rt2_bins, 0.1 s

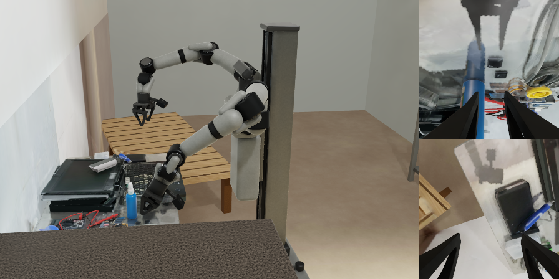R 428 -294 177, 0 0 -100, 42 91 0, 67. L 453 306 46, 48 -12 -87, 23 97 -1, 29. Base. Camera 458 1825 855, -14 -93 -34, -99 15 0

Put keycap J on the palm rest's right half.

0 128 128 128 128 128 128 62 131 130 126 128 129 128 171 128 128 128
